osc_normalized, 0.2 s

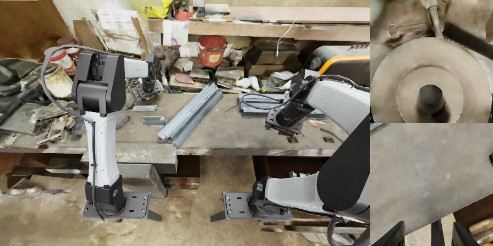R 247 -331 91, 20 -11 -97, -48 -88 0, 42. L 513 206 15, 40 27 -88, 54 -84 -1, 97. Camera -62 3 561, 58 1 -81, 1 -100 0

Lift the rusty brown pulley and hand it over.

[0.198, 0.246, -0.011, -0.002, 0.006, -0.173, 0.14, 0.018, 0.008, -0.007, 0.000, 0.000, 0.000, -0.98]
